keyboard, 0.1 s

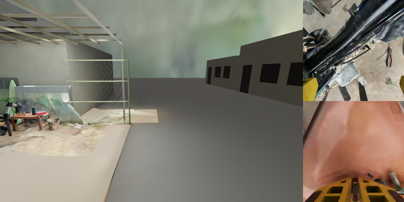R -3568 1160 3563, -5 100 7, 79 0 61, 8. L -3995 868 2676, -38 90 21, 46 -1 89, 94. Camera 1173, 0 22 98, 100 0 0

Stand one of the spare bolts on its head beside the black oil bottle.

R> x8
